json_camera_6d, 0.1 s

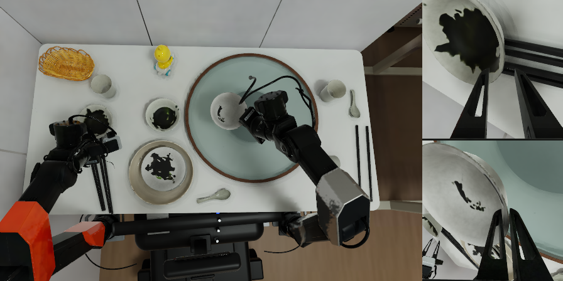R 94 -53 761, -46 -20 87, 61 64 47, 6. L -375 -1 781, -14 -31 94, 13 93 33, 25. Camera 853, 5 -17 -98
{"right": {"position": [0.094, -0.053, 0.761], "rotation": [0.646, -0.745, 0.169, 0.610, 0.636, 0.473], "gripper": 0.006}, "left": {"position": [-0.375, -0.001, 0.781], "rotation": [0.981, -0.172, 0.087, 0.134, 0.934, 0.331], "gripper": 0.025}}

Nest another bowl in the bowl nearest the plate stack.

{"right": {"position": [0.069, -0.058, 0.758], "rotation": [0.645, -0.748, 0.160, 0.610, 0.629, 0.481], "gripper": 0.000}, "left": {"position": [-0.375, -0.001, 0.781], "rotation": [0.981, -0.172, 0.087, 0.134, 0.934, 0.331], "gripper": 0.026}}
